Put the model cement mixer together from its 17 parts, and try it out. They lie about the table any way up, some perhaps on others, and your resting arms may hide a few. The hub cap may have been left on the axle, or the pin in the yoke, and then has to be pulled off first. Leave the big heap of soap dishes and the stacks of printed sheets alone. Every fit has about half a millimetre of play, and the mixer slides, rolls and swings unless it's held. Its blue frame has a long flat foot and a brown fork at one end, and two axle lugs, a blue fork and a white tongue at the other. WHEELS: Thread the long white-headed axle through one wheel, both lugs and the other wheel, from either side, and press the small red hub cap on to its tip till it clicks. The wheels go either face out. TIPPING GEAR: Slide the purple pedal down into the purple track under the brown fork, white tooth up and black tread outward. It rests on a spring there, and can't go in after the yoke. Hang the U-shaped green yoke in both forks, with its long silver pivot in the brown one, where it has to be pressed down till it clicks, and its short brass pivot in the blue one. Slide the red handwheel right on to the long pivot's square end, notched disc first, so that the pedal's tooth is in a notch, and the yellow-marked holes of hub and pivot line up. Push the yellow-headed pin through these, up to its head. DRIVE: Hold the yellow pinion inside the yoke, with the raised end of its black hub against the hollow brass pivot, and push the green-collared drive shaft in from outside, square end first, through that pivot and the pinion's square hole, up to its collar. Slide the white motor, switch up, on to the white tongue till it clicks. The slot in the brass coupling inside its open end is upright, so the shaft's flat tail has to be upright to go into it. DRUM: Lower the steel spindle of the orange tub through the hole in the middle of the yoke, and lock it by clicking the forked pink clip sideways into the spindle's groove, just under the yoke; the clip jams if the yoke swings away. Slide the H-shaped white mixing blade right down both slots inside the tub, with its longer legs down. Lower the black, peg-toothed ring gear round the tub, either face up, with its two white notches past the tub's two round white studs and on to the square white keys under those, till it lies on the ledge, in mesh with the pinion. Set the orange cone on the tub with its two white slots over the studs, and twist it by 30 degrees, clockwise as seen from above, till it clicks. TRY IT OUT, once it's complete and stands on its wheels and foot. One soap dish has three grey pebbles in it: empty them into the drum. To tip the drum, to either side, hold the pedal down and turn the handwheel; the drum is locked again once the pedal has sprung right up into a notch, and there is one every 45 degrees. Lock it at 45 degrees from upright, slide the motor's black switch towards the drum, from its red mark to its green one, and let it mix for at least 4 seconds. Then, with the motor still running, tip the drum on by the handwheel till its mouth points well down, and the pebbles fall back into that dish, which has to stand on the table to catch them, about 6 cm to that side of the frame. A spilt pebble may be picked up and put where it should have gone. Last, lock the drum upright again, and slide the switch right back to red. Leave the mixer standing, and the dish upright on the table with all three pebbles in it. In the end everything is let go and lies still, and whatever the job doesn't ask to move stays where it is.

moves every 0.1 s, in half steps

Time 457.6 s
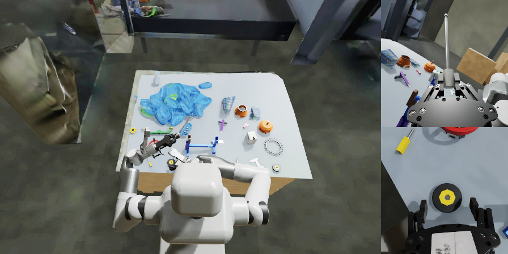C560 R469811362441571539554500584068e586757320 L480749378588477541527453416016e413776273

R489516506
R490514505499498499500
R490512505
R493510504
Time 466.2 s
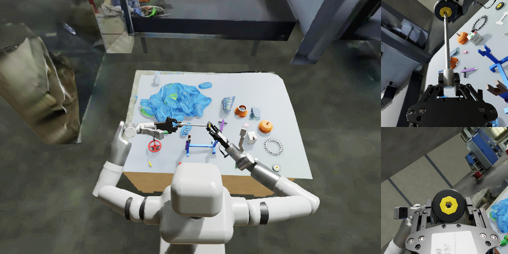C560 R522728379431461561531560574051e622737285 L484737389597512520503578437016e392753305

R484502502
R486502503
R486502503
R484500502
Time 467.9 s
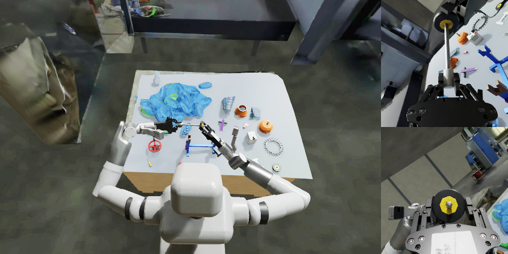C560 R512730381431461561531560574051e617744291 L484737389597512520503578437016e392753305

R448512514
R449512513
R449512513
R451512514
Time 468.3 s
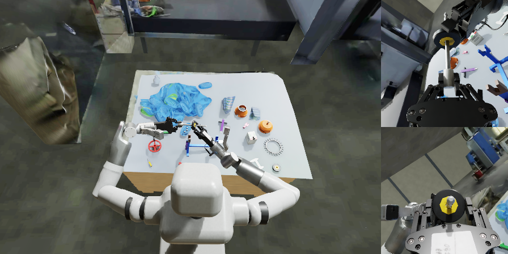C560 R502732384431460561531560574051e611751297 L484737389597512520503578437016e392753305

R455510513
R466508509e472528512
R473506508e476524508
R479506508
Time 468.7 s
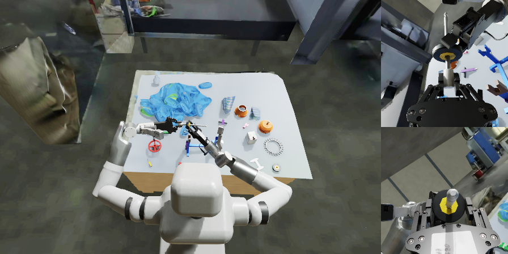C560 R495734385431460561531560574051e606755300 L484737389597512520503578437016e392753305

R482506505
R485506505
R485504505
R485504505
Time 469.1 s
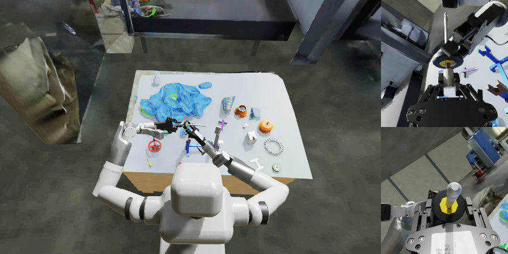C560 R492735386431460561531560574051e603757302 L484737389597512520503578437016e392753305

R492504503
R492502503
R490504505
R492502503
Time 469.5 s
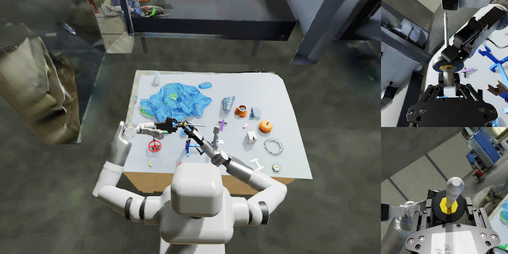C560 R490735387431460561531560574051e602758303 L484737389597512520503578437016e392753305

hold
hold
hold
R500502500500500500514
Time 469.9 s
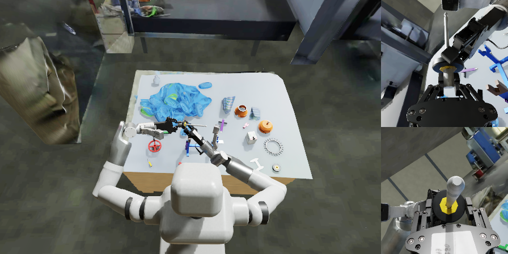C560 R490735387431460561531560574052e602758303 L484737389597512520503578437016e392753305

R500500500500500500510
R501502501500500500507
hold
R500504503
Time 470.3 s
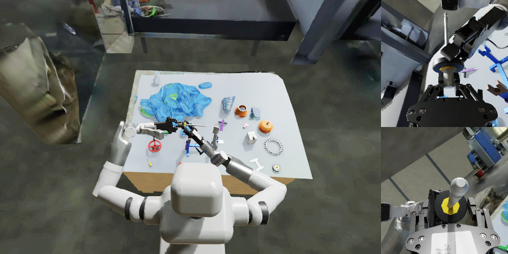C560 R490735386431460560531560574060e602758302 L484737389597512520503578437016e392753305

R500504503
R501504501
R503504503
R503504503
R503504503
R503504503
R503504503
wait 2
R518512484 L473496502493500502490
R537524466 L448494503486498503490
R537524464504500496500 L427500508483494506490
R527516468508502491500 L425510506482496505490
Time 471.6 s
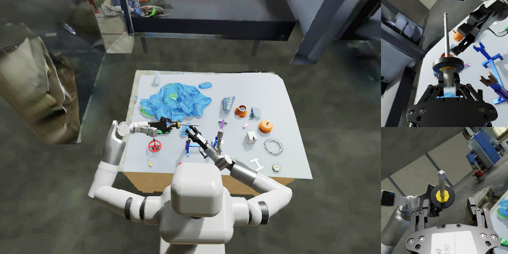C560 R496738381431460560532557575060e607756298 L474737389597517519502571430016e388749303

R519508474510502490500 L432514505482496505490e467458485
R509504479514500488500 L437524506482494505490e467456485
R502498483518500487500 L434532506482494508490
R498494487519500485500 L432540505480496506490
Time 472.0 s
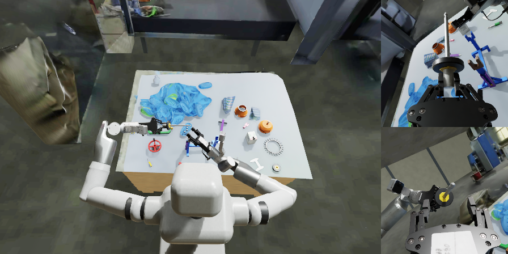C560 R498738377427460556537545581060e610753295 L461742390595522520502561421016e383742300

R500496494511502491500 L459522505489498503490
R500494494514502491500 L463528504489496503490e486470495
R498492487519500488500 L456540503485496505490e481466493
R498492487521500487500 L441554505480494509490
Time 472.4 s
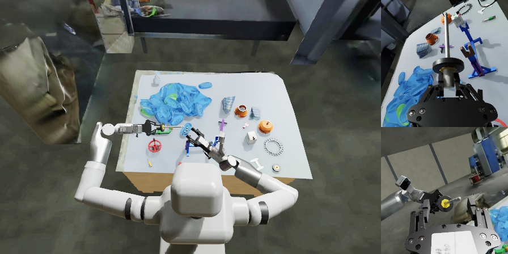C560 R497737375425459552541533585060e611752296 L452750390594527519502553415016e381738299

R498496493513500493500 L466532504490498505490
R498496493513502493470 L470534505489496503490
R497494489519502488470 L465548502485496505490e494486503
R497490486521500487479 L458560501482496505490e496484504
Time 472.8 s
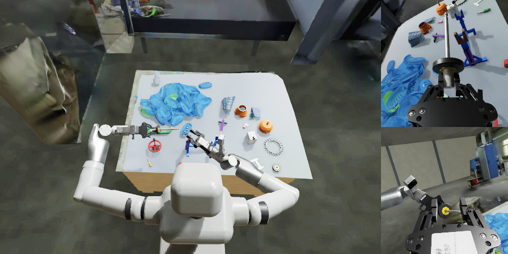C560 R497736373422459547543519588034e611751296 L445758391593532519503544410016e380737299

R497494492513500493495e500504494 L472538501489496503490
R497494492514500494500e497506494 L479540502487496505490
R494494486520500491500 L476554502483494506490
R494492486522500488500 L472570504480494506490
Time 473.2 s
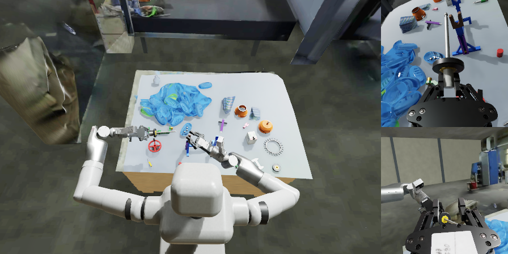C560 R496735371419459542544505590031e612751295 L439768391591537518505534406016e380736300

R494490486524500489500 L483572503479494505490e505498515
R494490486524502489500 L494574503478492506490e505496515
R494490486524502489500 L497572500478492506490
R492490482525500491500 L514568500478492506490
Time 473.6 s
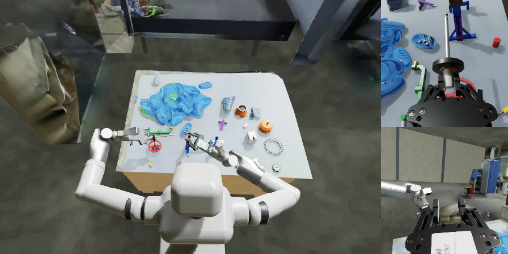C560 R494734367416459535544486589031e612750296 L438783391588544517509519402016e382737303

R491490480527498489500 L534566499476490508490
R492492485522498491500 L541556497479492505490
R490490482528498491500 L552544494480494503490
R487492476532498489500 L564536497482492505490e506500514
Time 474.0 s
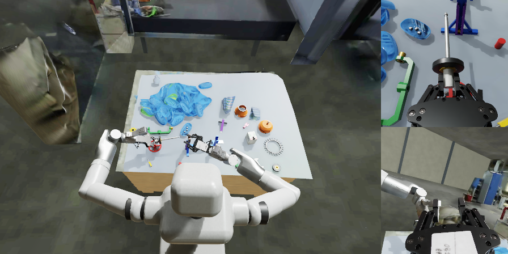C560 R492733363412460526541466585031e612750297 L446794392585550516516505401016e384740304

R490492485521500492500 L551520496489496503490e502494510
R490494482522498494500e493510499 L522506494
R485496472532496489500e492512500
R485498469535496489500
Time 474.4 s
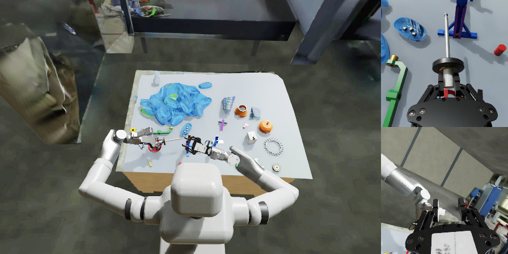C560 R490732358409462517536446576031e611751298 L451796391584551515516502401016e384739305

R485498469537494490500
R484500468537494490500
R482502469537494490500
R484506468537492490500 Le497488506
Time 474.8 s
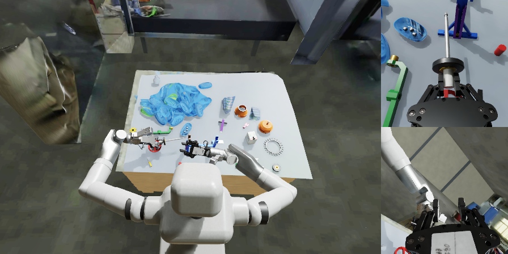C560 R486733351406467503528425561031e609752299 L451795391585551515517502401016e384739305

R484508468537490490500 Le497486506
R485512469535490492500
R485514469535490492500
R488516472532490492500
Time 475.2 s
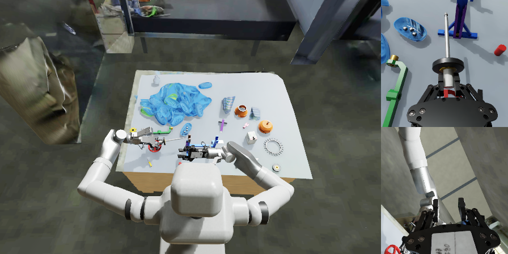C560 R483737344404475488518411541031e607753302 L451795391584552515517501401016e383737306

R491512478528490494500
R492512482524492495500
R494504492513496498500e490510502
R496504493510498498500
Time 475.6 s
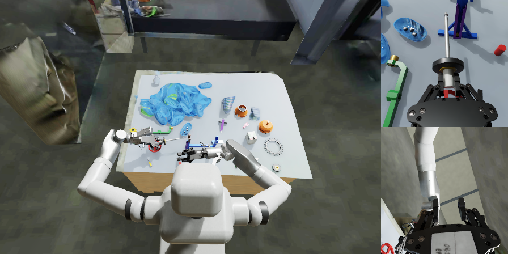C560 R482739341404480481513405529031e605754303 L451795391584551515517502401016e383737306

R497508492510496498500
R497508489511494497500 Le497488506
R495508490511496497500 Le497488506
R497508492511496497500
